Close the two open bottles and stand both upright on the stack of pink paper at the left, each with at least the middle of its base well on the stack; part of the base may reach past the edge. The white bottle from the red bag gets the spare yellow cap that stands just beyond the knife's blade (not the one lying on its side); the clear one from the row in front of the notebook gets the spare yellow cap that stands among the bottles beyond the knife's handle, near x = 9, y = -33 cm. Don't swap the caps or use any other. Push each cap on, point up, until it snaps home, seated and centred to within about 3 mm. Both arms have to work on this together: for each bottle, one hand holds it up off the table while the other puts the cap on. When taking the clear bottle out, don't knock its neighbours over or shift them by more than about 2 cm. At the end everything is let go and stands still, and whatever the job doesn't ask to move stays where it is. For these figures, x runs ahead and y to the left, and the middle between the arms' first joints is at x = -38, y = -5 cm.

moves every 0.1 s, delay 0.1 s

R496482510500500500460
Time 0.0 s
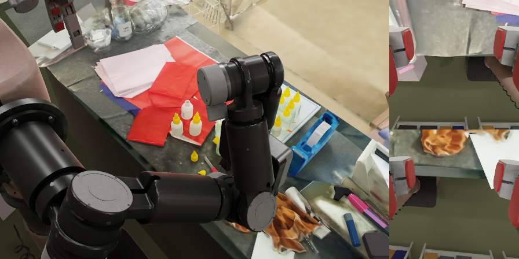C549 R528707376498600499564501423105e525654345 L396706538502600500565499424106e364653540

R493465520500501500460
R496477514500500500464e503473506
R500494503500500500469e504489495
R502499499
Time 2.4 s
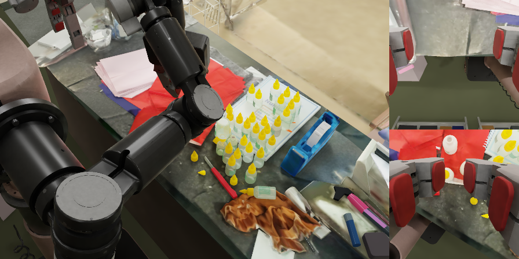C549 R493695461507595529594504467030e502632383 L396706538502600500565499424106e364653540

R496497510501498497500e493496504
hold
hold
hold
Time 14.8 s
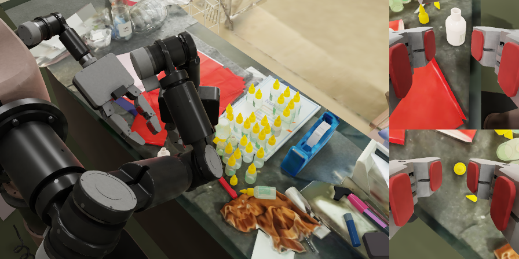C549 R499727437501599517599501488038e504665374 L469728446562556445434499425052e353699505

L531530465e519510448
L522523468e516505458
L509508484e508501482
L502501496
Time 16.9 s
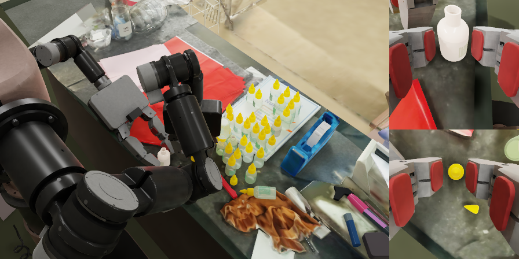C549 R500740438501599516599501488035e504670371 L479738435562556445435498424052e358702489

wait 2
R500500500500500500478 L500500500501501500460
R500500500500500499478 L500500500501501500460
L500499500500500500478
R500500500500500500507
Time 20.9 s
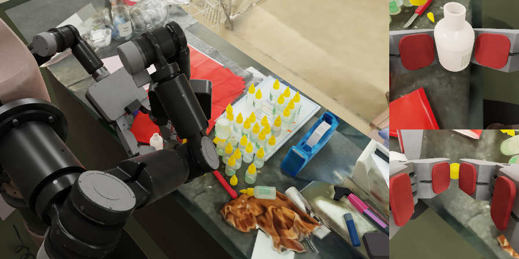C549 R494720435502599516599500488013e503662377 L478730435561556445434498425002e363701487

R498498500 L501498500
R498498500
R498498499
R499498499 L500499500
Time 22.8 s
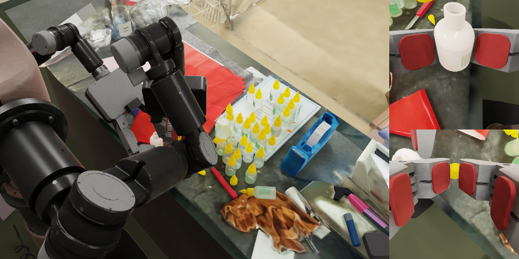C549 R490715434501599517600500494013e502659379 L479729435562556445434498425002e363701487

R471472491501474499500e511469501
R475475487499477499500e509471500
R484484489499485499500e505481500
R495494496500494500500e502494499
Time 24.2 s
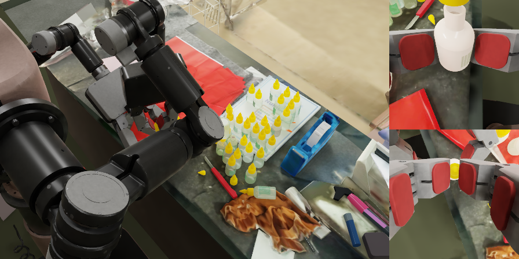C549 R475708438494599516595501531013e504645382 L479729435562556445434498425002e363701487

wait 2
R500501500
R500502500
R500502500
R500502499
hold
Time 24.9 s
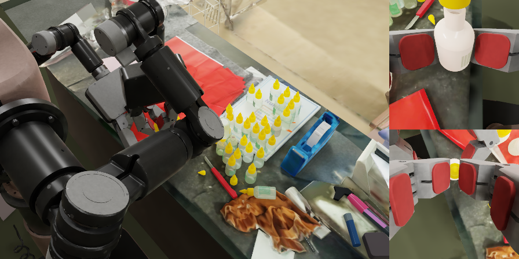C549 R474709438494599516595501531013e504645382 L479729435562556445434498425002e363701487

R500502500
R500502501
R500502500
R500503500
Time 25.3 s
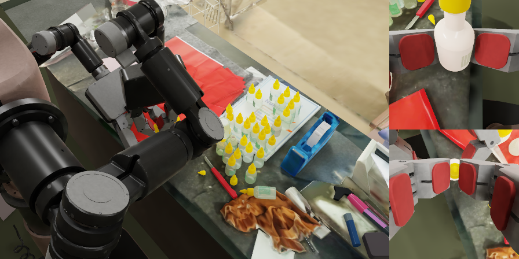C549 R474709438494599516595501531013e504646381 L479729435562556445434498425002e363701487

R500503500e497506501
R500502500e496506502
R499502500
R500502500
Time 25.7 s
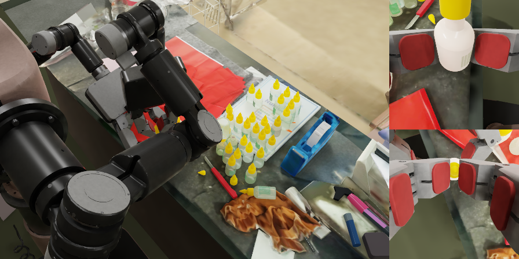C549 R475711438494599516595501531013e503648382 L479729435561557445434498425002e363701487

R500502500
R500503500
R500503500
R500502500
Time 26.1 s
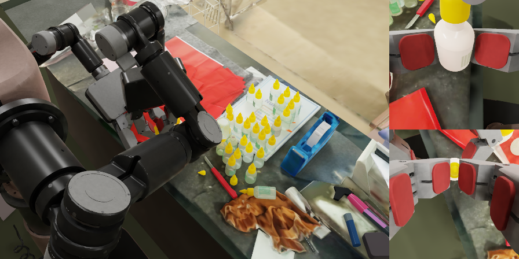C549 R474711438494599516595501531012e503648382 L479729435561557445434498425002e363701487

R500502500
R500503499
R500503499
R501502500
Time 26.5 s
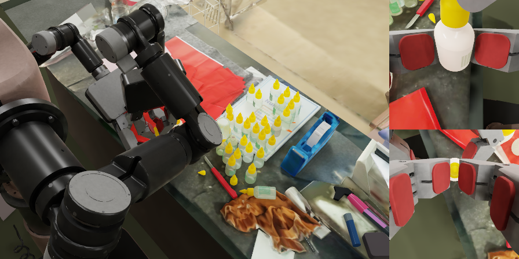C549 R474712438494599516595501532012e503649381 L479729435561557445434498425002e363701487

R500502500
R500503500
R500503500
R500502500
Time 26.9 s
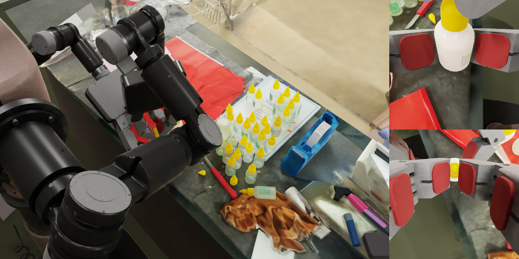C549 R474713438494599516595501532013e503650381 L479729435561557445434498425002e363701487

R500502500
R501503499e497506501
R500500500
R500500500
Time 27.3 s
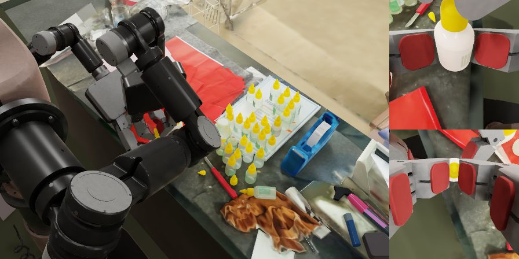C549 R474714438494598516595500531012e503651381 L478730435561557445434498424002e363701487

hold
hold
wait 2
R500494500500500500516
R500488500500500500516
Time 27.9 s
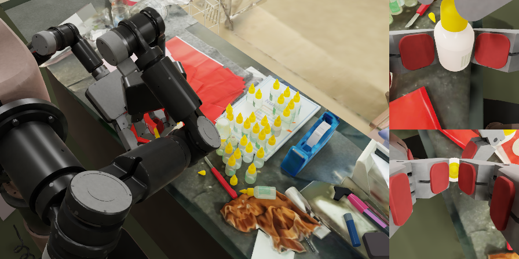C549 R475714438494599516595500531019e503651382 L479729435561557445434498424002e363701487

R500474500
R500462500500500500505
R514460502
R528461502
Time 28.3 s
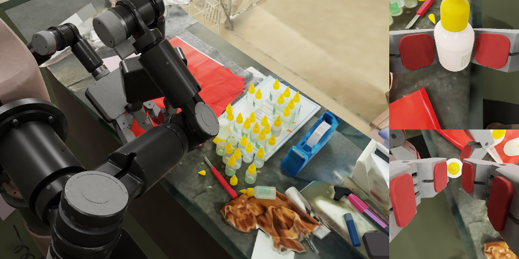C549 R476702438494599516595501532024e502642383 L479729435562557445434498425002e363701487

R518477502e509474493
R504494501e506489495
hold
hold
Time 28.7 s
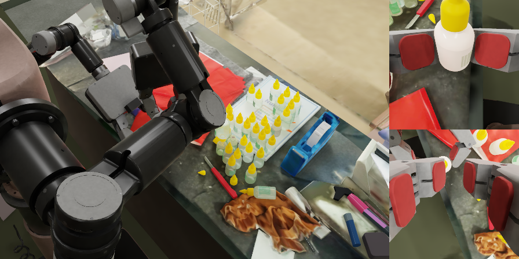C549 R481694438494599516595501532029e504634382 L479729435562557445434498425002e364701487

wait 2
L498484509
L497468519
L498464526
L497465528
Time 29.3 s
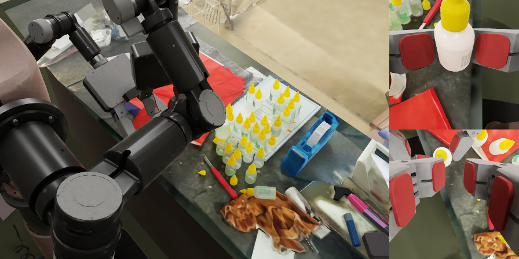C549 R481694438494599516595501532030e504634382 L478720440561556444434498425002e367698491

L497466529
L497466530
L499480517
L501494505
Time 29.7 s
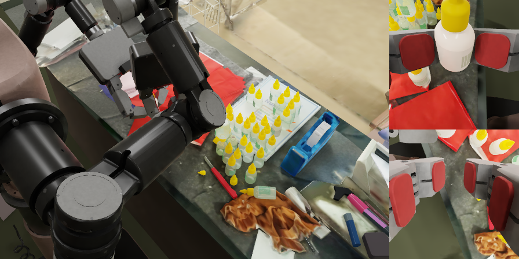C549 R481694438494599516595501532030e504634382 L476706451562556445434498425002e372692499

hold
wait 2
L500506506500499501500e498500503
L499521524501498503500e492501510
L497537547502497505500e485501518
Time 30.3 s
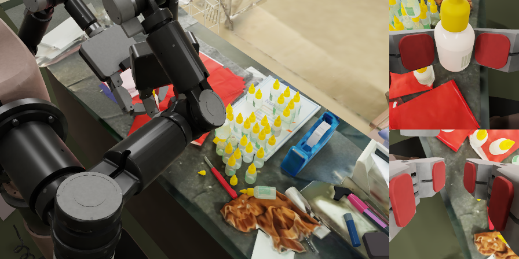C549 R481694438494599516595501532030e504634382 L476708454562557445435498424002e371692502

L494546569502494506500e478500525
L489547587501491506500e472498529
L485541601499488504500e469495531
L482530611499485501500e467492530
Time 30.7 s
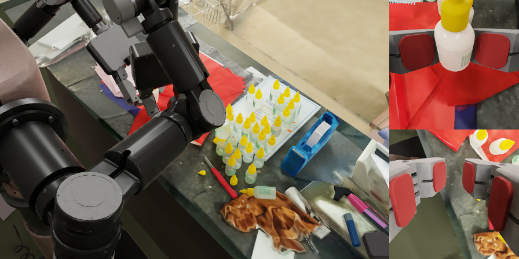C549 R481694438494599516595501532027e504634382 L473727486562562452443494418002e362691512

L478518616500483499500e467490528
L477504610500483496500e470488524
L478494596501485494500e474489519
L481490575501488494500e480491513
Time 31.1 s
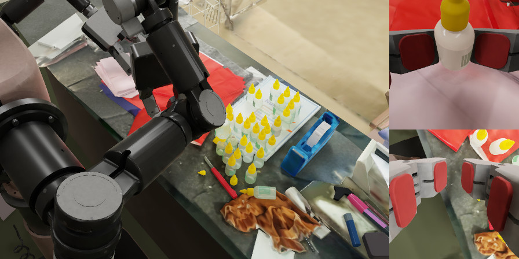C549 R481694438494599516595501532024e504634382 L464733533574559468463496407002e349687523

L487492545501492496500e488495507
L495496517500497499500e495498502
L499499503
hold
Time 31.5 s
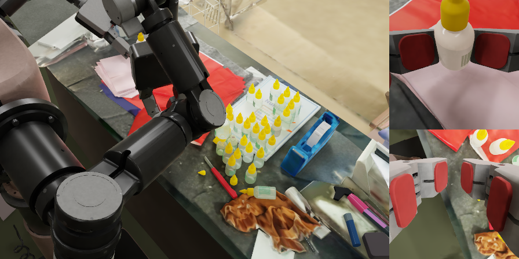C549 R481694438494599516595501532024e504634382 L460730550579556476472498404002e344685527

hold
hold
L501509500e498503498
L501527500e495505497
L499530499e494505496
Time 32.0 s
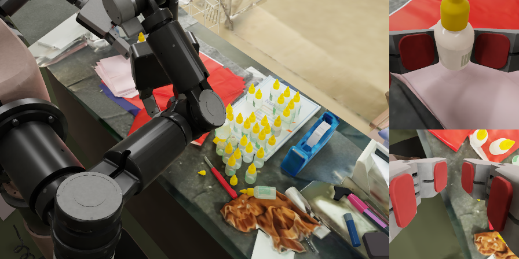C549 R481694438494599516595501532024e504634382 L461733550579556476472498404002e344685527

L498516499e496503498
R500501500500500500505 L499503500
hold
hold
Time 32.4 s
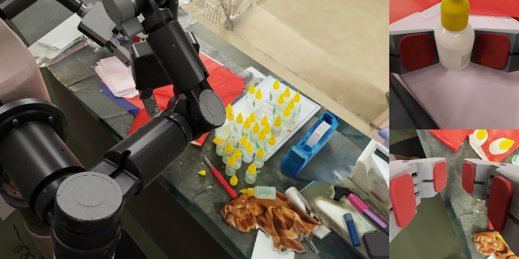C549 R482694438494599516595501532026e504634382 L460739549579556475472497404002e343686526

hold
hold
hold
L490486503500500500540
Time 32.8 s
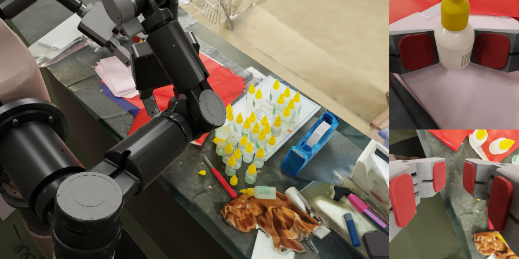C549 R482694438494599516595501532028e504634382 L460739549579556475472497404002e342686526

L480472506500500500540
L474465509501499499540
L471461510501499500523
L483478506500500500507
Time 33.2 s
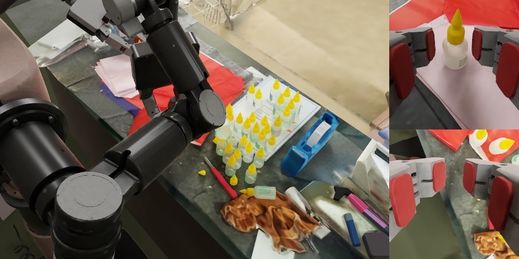C549 R482694438494599516595501532029e504634382 L451727552579556476472498404062e337684528

L497495503
hold
hold
hold
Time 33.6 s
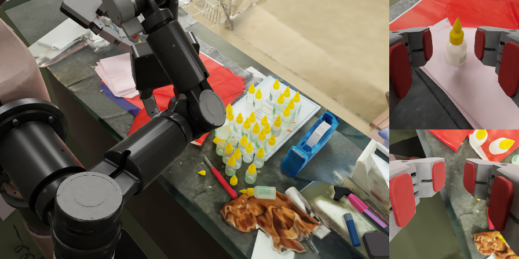C549 R482694438494599516595501532030e504634382 L449723554580556476473498404064e335682530

hold
hold
hold
R501500500500502500500e500500500
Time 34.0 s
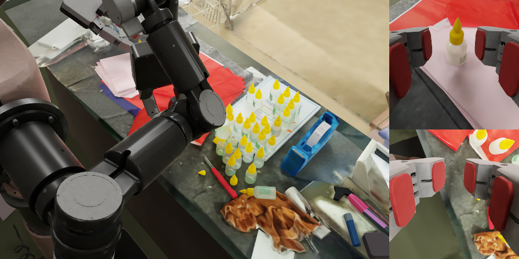C549 R482694438494599516595501532030e504634381 L449723554580556476473498404064e335682530

R505500502500508502500e502500499
R510500505500515504500e504500497
R515501506499522505500e505499496
R520502507499527506500e506499495
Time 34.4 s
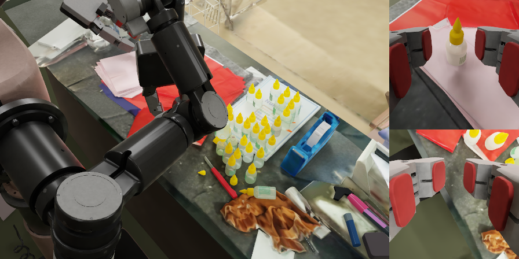C549 R485694439493598516599505514029e505634380 L449723554580556476473498404064e335682530

R525502507499532507500e508500493
R529502507498536509500e508499492
R533503506498539509500e509499491
R536504504498541509500e510500490
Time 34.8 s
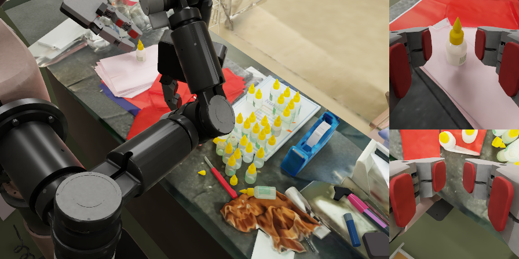C549 R496695442490598518591516462028e509633378 L449723554580556476472498404064e335682530

R537505502498541510500e510501490
R538506500498541510500e509500490
R538506498498540510500e509500490
R538506496498539510500e508499490
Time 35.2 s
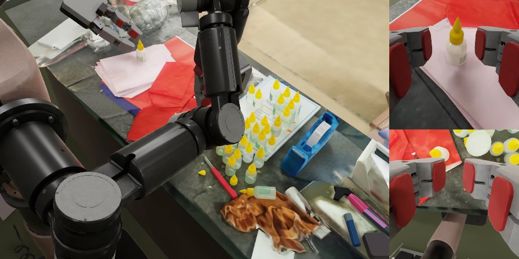C549 R513698443489597522547525415028e513633373 L449723554580556476472498404064e335682530

R535507494498536509500e507499491
R532507493498532508500e506499492
R527506493498528507500e505498493
R522505493498522506500e504498495
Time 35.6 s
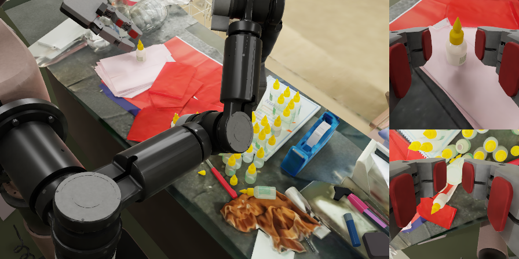C549 R527700440489596525493524403025e516633369 L449723554580556476472498404064e335682530

R516504494499516504500e502498496
R508502497499509502500e502500497
R503501499e500498500
hold
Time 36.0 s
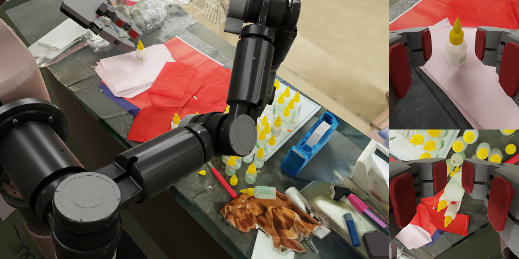C549 R533702438489596526471522407025e517633368 L449723554580556476472498404064e335682530

hold
hold
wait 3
R499506503e499501501
R497521510499499501500e496502506
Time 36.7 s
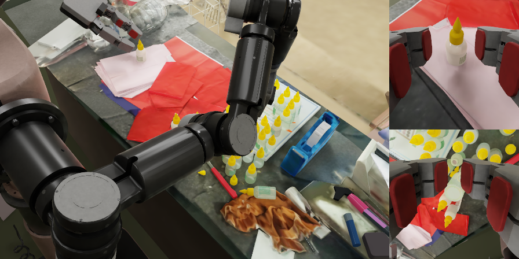C549 R533702439489596526472522407024e516633368 L449723554580556476472498404064e335682530

R496537514497498501500e491502512
R497544513497498500500e489504514
R500541509497499499500e491505512
R501528504e493502509
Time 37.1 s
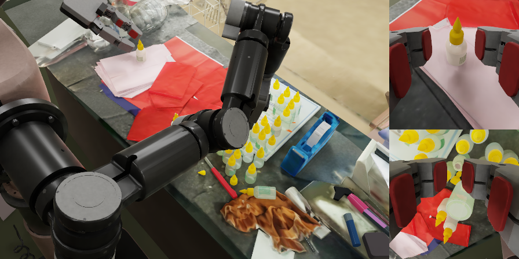C549 R532717444488597523474519405025e514634372 L449723554580556476472498404064e335682530

R500510501e497500503
R500502500
hold
hold
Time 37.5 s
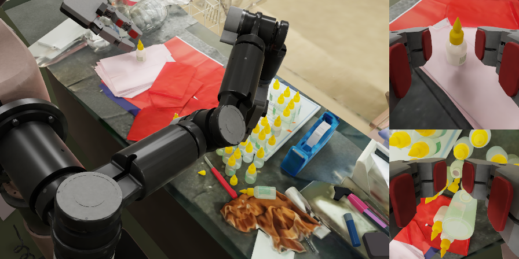C549 R533722445489597521474518405026e512635374 L449723554580556476472498404064e335682530

hold
hold
hold
hold
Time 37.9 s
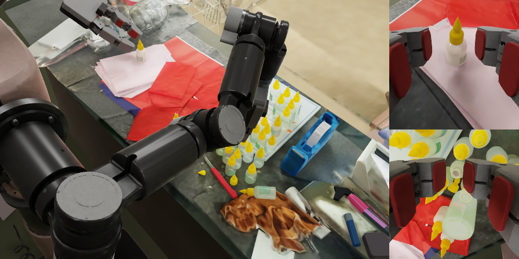C549 R533722445489597521474518405027e512635374 L449723554580556476472498404064e335682530

hold
hold
hold
hold
